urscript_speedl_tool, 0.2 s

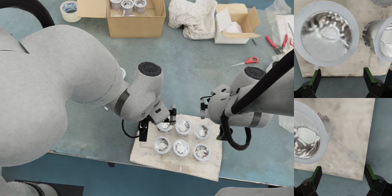R 357 880 313, -1 98 -17, 9 17 98, 86. L 47 872 299, 0 98 -20, -6 -20 -98, 86. Camera 888, 7 89 45, 100 -7 0

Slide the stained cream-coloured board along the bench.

speedl(in_tool([0.000, -0.034, 0.003, 0.00, 0.00, 0.00]), a=5) # right
rq_move(0) # right
speedl(in_tool([-0.002, 0.032, 0.007, 0.00, 0.00, 0.00]), a=5) # left
rq_move(0) # left
